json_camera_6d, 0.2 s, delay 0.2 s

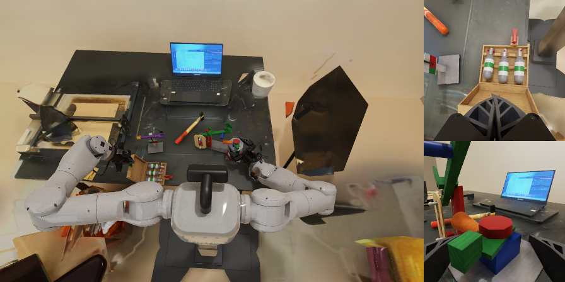R 134 17 1312, -61 -63 48, 79 -53 31, 84. L -412 107 1186, 36 33 88, 8 92 -38, 0. Camera 1261, 1 -50 -86
{"right": {"position": [0.134, 0.017, 1.312], "rotation": [-0.059, -0.563, -0.824, 0.792, -0.529, 0.305], "gripper": 0.084}, "left": {"position": [-0.412, 0.107, 1.186], "rotation": [0.931, -0.205, -0.301, 0.081, 0.922, -0.378], "gripper": 0.000}}

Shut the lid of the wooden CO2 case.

{"right": {"position": [0.134, 0.022, 1.315], "rotation": [-0.063, -0.565, -0.823, 0.789, -0.533, 0.305], "gripper": 0.043}, "left": {"position": [-0.457, 0.100, 1.193], "rotation": [0.968, -0.096, -0.234, -0.009, 0.911, -0.412], "gripper": 0.000}}
